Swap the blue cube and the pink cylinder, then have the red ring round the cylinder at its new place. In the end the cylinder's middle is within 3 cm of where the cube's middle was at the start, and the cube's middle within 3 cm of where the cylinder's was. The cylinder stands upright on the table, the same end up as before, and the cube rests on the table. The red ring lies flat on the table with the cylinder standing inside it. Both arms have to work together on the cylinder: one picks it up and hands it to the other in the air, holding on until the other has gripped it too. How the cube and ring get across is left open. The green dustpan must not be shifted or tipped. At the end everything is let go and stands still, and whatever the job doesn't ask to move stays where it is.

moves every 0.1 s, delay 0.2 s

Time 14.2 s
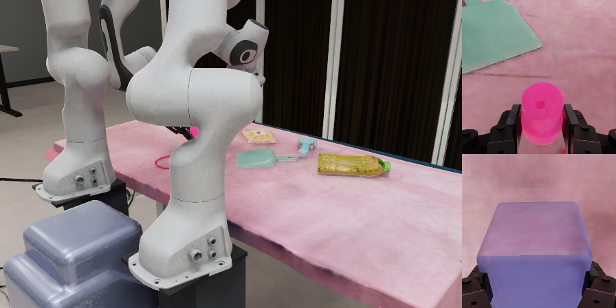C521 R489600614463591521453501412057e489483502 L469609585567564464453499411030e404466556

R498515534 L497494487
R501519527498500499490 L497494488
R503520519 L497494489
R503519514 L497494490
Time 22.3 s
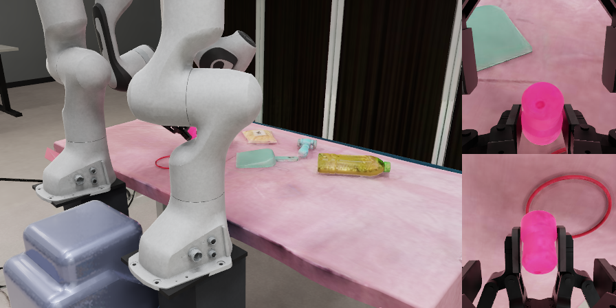C521 R468599582449582526454499411083e485470481 L468608581568564464453500412030e400465551

R502503495
R502501496
R501499497
R500498498
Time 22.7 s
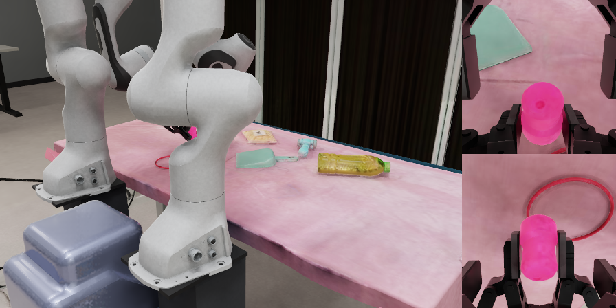C521 R468601582449582526454500411083e484471482 L468608581568564464453500412030e400465551

R500498498
R500498498
R500498498
R500498498
R501498498
R501498498
R501498499
R500498499
R500498499
R500498499500500500460
R500498499500500500460
R500498499500500500460
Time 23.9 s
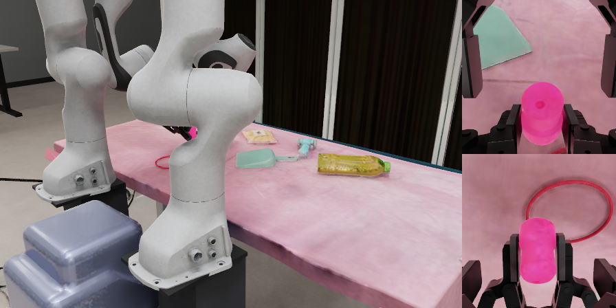C521 R468601581449582526454499411083e484471482 L468608581568564464453500412030e400465551

R500498499500500500460
R500498499500500500460
R500498499500500500460
R500498499500500500468
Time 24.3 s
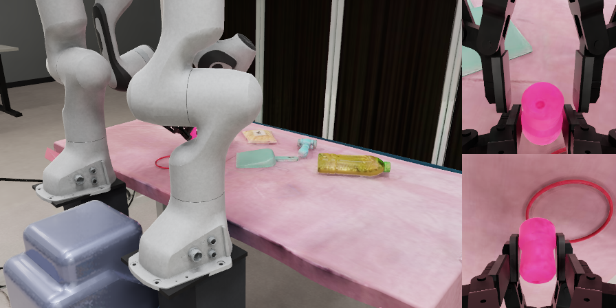C521 R468601581449582526454499411032e484471482 L468608581568564464453500412030e400465551

R500498499500500500473
R500498499500500500473
R500498499500500500473
R500498499
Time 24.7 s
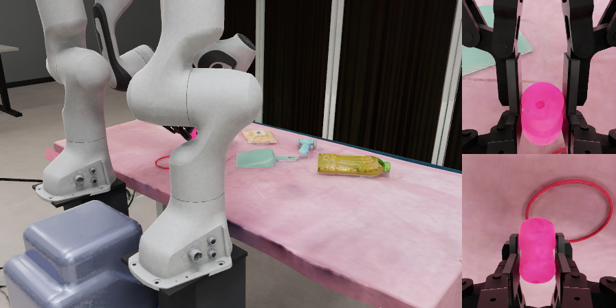C521 R468601581449582526454500411027e484471482 L468607581568564464453500412030e400465551

R500498499
R500498499
R500498499
R500498499
R500498499
R500498499
R500498499
R500498499
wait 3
L499501500500499501525
L499501501500499501525
L499501501500499501525
L499501501500499501518
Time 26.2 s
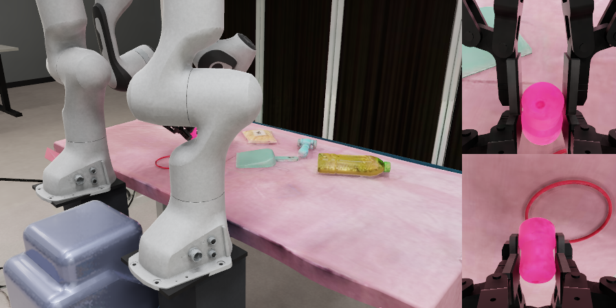C521 R468601581449582526454500411027e484470481 L468607581568564464453500412033e400465551

R500502499 L499501501500499501507
R500504499
R500504499
R500504500
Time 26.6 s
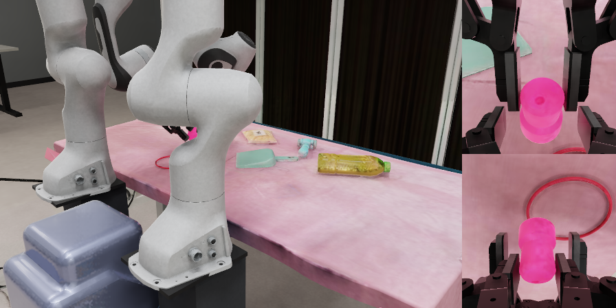C521 R468600581449582527454500411027e484470480 L468607581568564464453500412055e400465551

R500503501
R500503502
R500502502
R500502502
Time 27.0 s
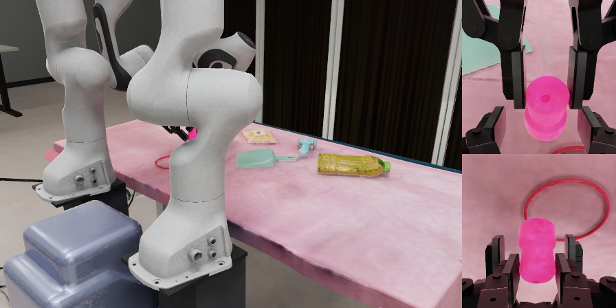C521 R468600580449582526454500411027e484470480 L468608582568564464454499411055e400465551

R511502497
R522501491
R533500482
R540498475
R542496470
R540495465
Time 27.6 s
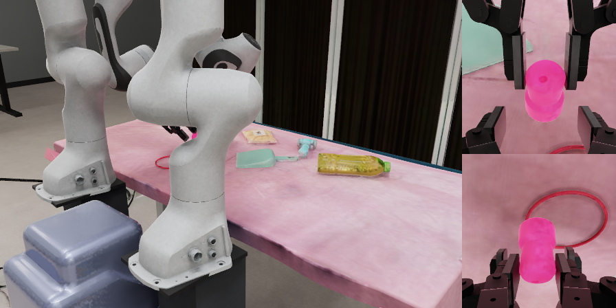C521 R473601578449582526453498412027e485470479 L468608582568564464454499411055e400465551

R537495462
R534496461
R524497471502498499490
R522497470502498499490 L500501500502501503500
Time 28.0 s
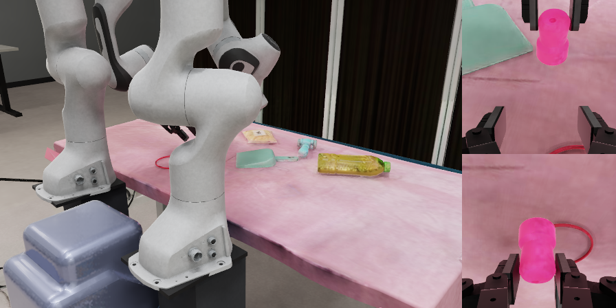C521 R485600569449582526452498412027e487468474 L468608582568564464454499411055e400465551

R523497468502497499490 L499501501504502506500
R527498463501497499490 L498502501505503508500
R522498471 L500499500504503506500
R524497470 L499499501505503508500
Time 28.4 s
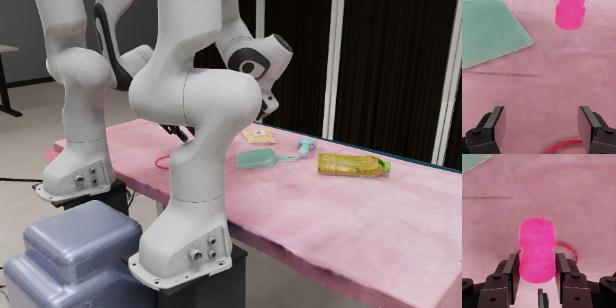C521 R491600559449582526453498412027e488466468 L467609582565567466454499411055e400465551

R524497468 L497500502506504511500
R527497463 L496501503508504513500
R522497471 L498499501506504510500
R523497469 L498499501507504510500
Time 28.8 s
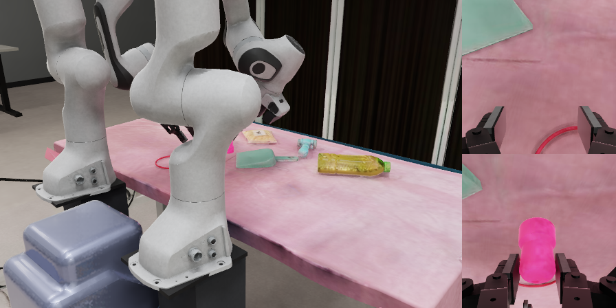C521 R498600550449582525453498412027e488465462 L466610583558575468452499412055e399465549

R523497467 L496501501507504511500
R527497463 L494503502508504513500
R522497471 L496501500506504509500
R523498470 L497501500506504510500
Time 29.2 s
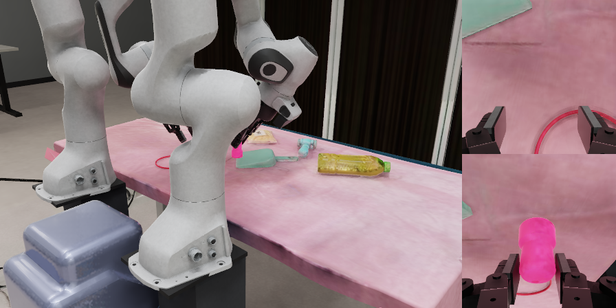C521 R504600541449582525453497412027e488465457 L465611585547584472450500414055e399464546

R524500468 L495502501507504511500
R527501463 L494503502509504513500
R522501471 L496502500507504509500
R523506471 L496502500507504510500
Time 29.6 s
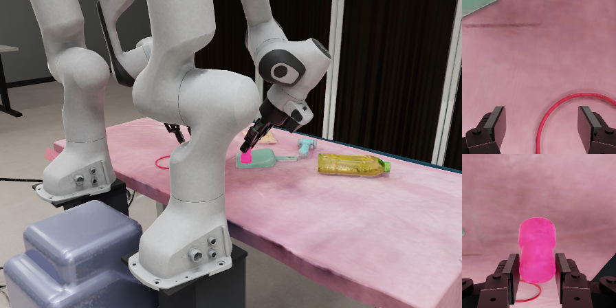C521 R511601531448582525453497412027e488465453 L464612586536590477447499415055e399464545

R523511471 L494503501507504511500
R525516468 L493503503508504513500
R521514474 L494502503506503509500
R517521481 L494503503506503509500
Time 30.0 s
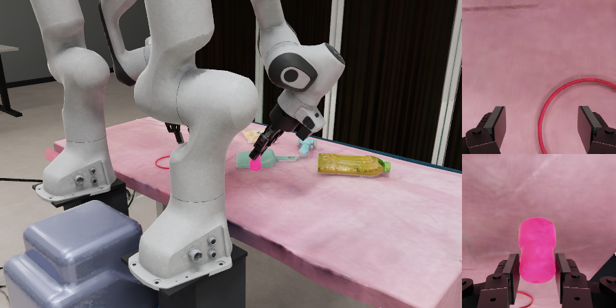C521 R516603522449582526453498412027e489465451 L463613587525595483444500417055e400464544

R514526488 L492503504506503509500
R512530491 L492504503507503510500
R513532494 L493504503506503509500
R514531496 L494504502505502507500
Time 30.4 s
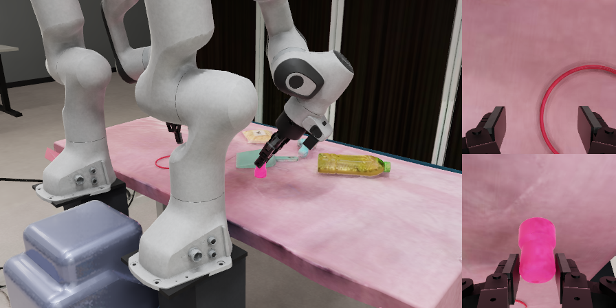C521 R519606516448581527453500412027e490465451 L462613588515598489442500418055e401464542

R514525499 L495503502503502505500
R514522502 L495503502503502505500
R514519504 L495503502503502505500
R514519505 L495503502504502506500
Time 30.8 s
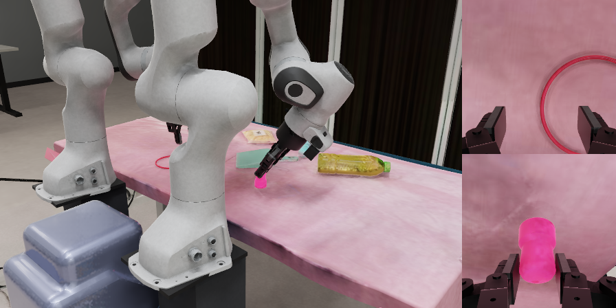C521 R519611513448581526454499411027e493465456 L461613588509599494441500419055e402464541

R513519505 L495503502504502506500
R513520505 L496503502504502506500
R513520506 L496503502503502505500
R512517506 L497503501502501504500
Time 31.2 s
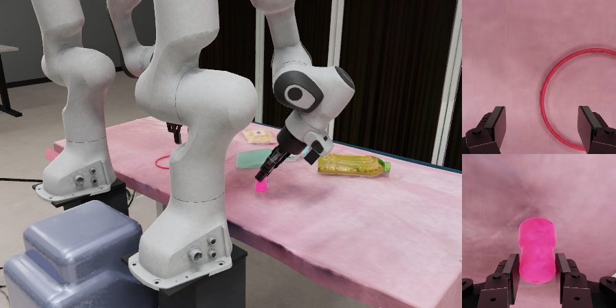C521 R520614513448581526454499411027e495466459 L461614589504600498440501420055e403465541

R512515506 L497503501
R511513506 L497503501
R511511507 L497502501
R511511507 L497502501
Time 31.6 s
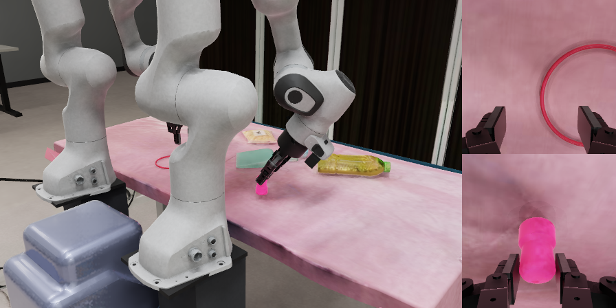C521 R520616513448581526454499411027e497466461 L461614589501600500440501420055e404465540

R511511507 L498502501
R511511507 L498502501
R511511506 L498502501
R510511506 L498502501
R508511505 L498502501
R506510504 L498502501
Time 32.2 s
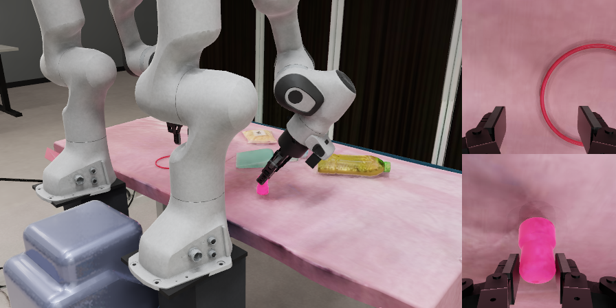C521 R521616514448581527454500411027e497466462 L460614589501600501440501420055e404465540

R506509503 L498502500
R506509503 L499502499
R505509503 L500502499
R505509503 L500502498
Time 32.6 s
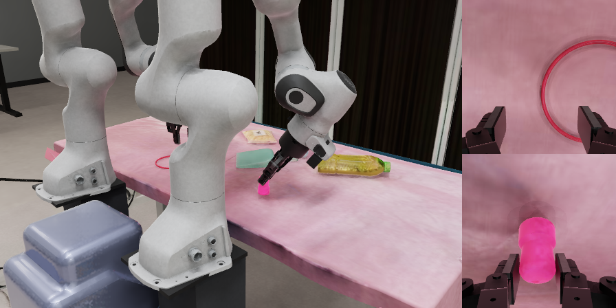C521 R521616514448581527454500411027e498467463 L460614590500600501439501421055e404465540

R505509502 L500502498
R505509502 L500502498
R505509502 L500502499
R505509502 L500502499
R505509502 L500502499
R505508502 L500502499
R504506502 L500502499
R503503501 L500502499
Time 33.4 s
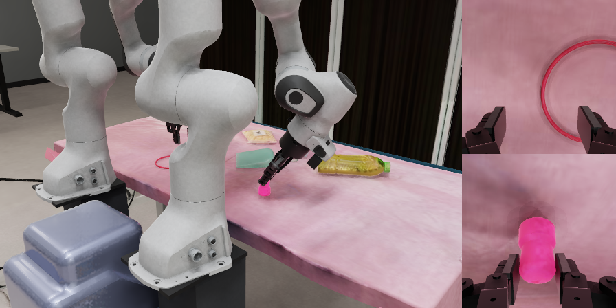C521 R522617514449582527454500411027e498467464 L460614590500600501439501421055e404465540

R502501501 L500502499
hold
hold
R500498501
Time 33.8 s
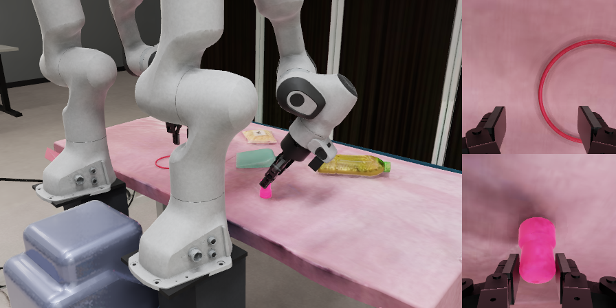C521 R523619514449582525454499411027e500468466 L460614589500600501439500421055e404465540

R500498501 L502499501
R500498501 L502499501
R500498501501501500533 L502499501500500500471
R500498501501501500533 L502499501500500500471
R500498500501500500533 L502499501500500500472
